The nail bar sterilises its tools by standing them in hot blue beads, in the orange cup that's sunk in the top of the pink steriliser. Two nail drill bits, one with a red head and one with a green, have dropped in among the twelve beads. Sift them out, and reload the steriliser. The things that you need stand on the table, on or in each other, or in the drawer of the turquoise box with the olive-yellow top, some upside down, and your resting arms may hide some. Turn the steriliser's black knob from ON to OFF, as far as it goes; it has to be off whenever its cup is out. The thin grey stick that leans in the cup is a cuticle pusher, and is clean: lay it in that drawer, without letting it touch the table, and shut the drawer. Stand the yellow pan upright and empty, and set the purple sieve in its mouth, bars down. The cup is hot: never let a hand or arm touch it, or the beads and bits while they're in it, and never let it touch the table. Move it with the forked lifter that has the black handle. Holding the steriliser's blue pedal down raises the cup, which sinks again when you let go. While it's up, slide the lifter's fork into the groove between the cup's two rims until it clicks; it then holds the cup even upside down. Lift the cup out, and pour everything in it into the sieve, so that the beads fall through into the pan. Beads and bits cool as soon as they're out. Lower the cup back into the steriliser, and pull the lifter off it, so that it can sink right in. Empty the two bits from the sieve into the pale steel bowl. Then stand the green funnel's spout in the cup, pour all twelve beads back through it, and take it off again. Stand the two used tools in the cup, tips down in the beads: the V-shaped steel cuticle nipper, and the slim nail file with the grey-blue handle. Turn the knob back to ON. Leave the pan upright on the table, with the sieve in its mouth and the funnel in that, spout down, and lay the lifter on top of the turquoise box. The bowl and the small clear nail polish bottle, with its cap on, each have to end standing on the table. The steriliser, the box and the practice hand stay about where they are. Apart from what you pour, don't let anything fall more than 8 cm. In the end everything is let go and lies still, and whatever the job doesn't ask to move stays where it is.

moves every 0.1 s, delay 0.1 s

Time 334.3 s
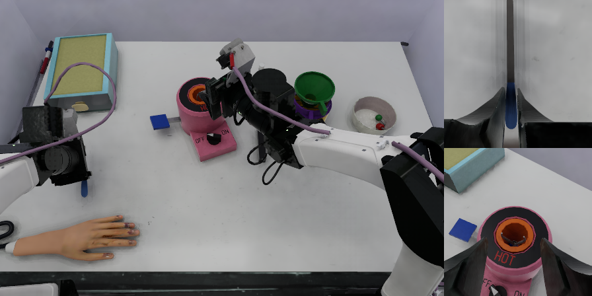C560 R494641373436515575576499565055 L418675334488587548597500524010

R500480463509494494500 L531490494490492485491
R498473462510493495500 L531492493490492485490
R494469458512492495493 L533494490488492484490
R494474457511492495493 L535495488487492483490
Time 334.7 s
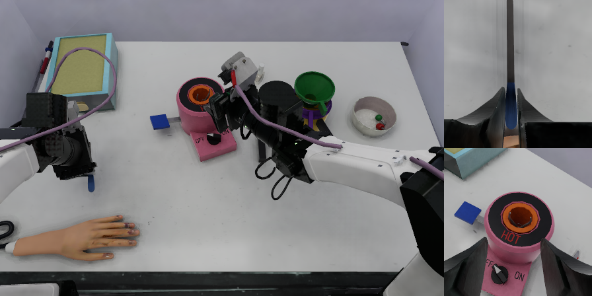C560 R496640365434516573573491568055 L424670335494590543596493529010

R497482454510492493495 L536493490487492483491
R497482453510491493500 L538492491487491482491
R498480453510491493500 L539491490486491482491
R499483454510491493500 L538491490486491482490
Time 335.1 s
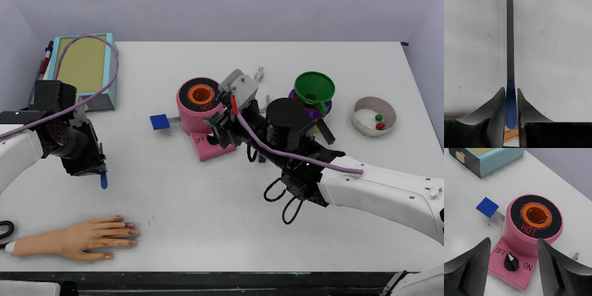C560 R495634351428512568566480573049 L433666334503593536592483535010

R499486453509491493493 L538491490486492482490
R498488453508491493493 L537491490486492482491
R498489453507491493495 L536490491487492483490
R499489453508491493500 L538489491486492482491
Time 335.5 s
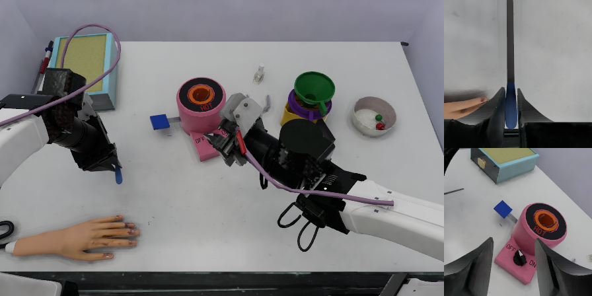C560 R495627337422508562557470577043 L442661334514595529587474542010

R501490453508491493500 L539489491486492482490
R501493455508491493500 L539489491486492482490
R501495462506492493495 L543486490484490480490
R501498468505494494495 L547483489483489478491
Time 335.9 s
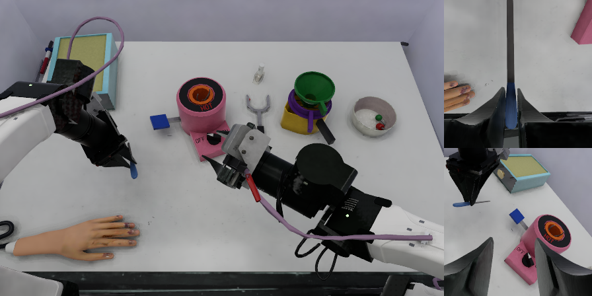C560 R494621323415504553548462579042 L451657334526594523580466550010

R501503479503496494500 L540485491484490481490
R501508487501498494500 L542484491483490479490
R501510495499500495500 L544483492482490478491
R500511497499501495500 L537487492485492481490
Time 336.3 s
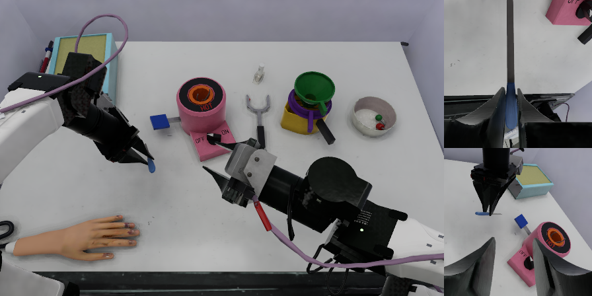C560 R494618317413502549543457579038 L462652333539591517569459559010

R500509497499501496500 L540485492484492480490
R500509497499501496500 L539484492485492481490
R500509497498501496500 L534486494486493483490
R500508497498500497500 L533486496487494484490
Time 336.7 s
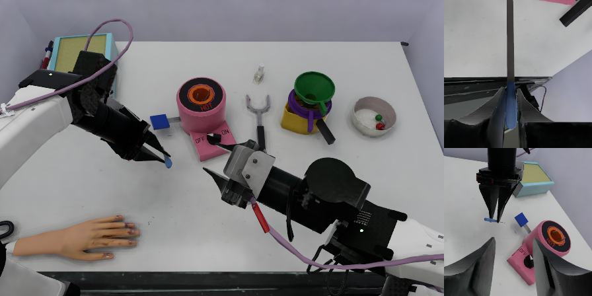C560 R494619316413504549542456579038 L471648332551585511559456568010

R501505499 L530486498489494485490
L529487499490495486490
L527488498491496487490
L523490499491496488491
